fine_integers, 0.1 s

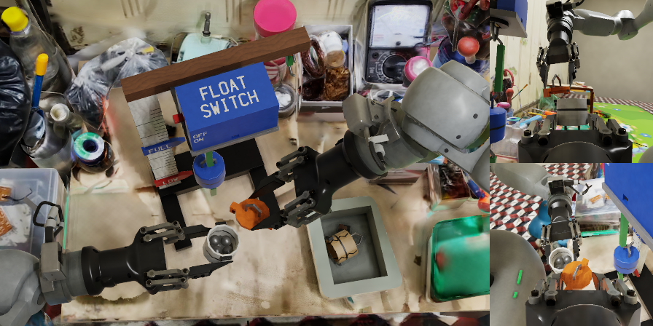R 382 -58 283, -17 72 -68, 98 4 -20, 45. L 345 -7 239, 13 -99 2, -99 -13 10, 46. Camera 121 -30 1148, 36 -2 -93, -4 -100 0
38174,-5759,28301,-17142,-16488,-5307,4537,34491,-661,23913,13256,-10507,12492,4597

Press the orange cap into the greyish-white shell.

36699,-3907,29543,-17766,-15807,-5469,0,34496,-665,23924,13267,-10496,12489,64
